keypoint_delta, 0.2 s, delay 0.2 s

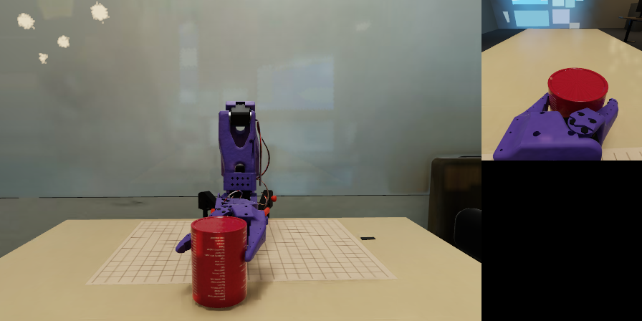R -9 157 383, -1 18 -98, -100 0 1, 73. Camera 213, 0 12 99, 100 0 0

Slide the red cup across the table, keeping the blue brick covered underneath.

R472501532418500495502499512
